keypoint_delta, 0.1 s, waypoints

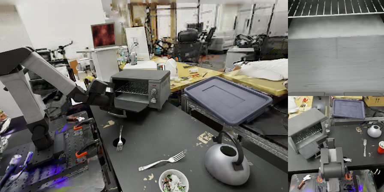R -214 398 694, 37 53 76, 89 5 -46, 0. Camera 475, -4 43 90, 100 10 0

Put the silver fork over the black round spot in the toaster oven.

R488501472481502511527520471
